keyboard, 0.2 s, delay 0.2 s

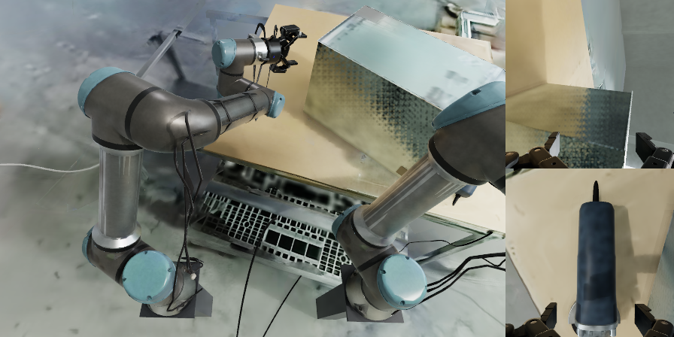R 807 805 521, 16 97 20, -79 0 62, 87. L 159 618 832, 81 32 49, 22 -94 25, 88. Camera 933, 0 86 51, 100 0 0

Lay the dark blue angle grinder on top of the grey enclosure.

R> f2
